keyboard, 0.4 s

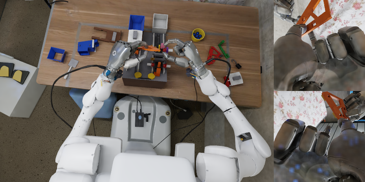R 120 669 320, -96 16 22, -11 50 -86, 24, tips -60 -144 235, -57 -176 236, -29 -143 139, -8 -144 134, 11 -149 126. L 46 654 313, 89 29 36, -14 -58 81, 4, tips -57 160 216, -58 172 217, -33 153 124, -12 156 120, 8 161 112. Camera 1037, 0 98 20, 100 0 0

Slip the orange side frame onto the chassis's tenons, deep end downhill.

R> a11 f4 w1 z3 L> x4
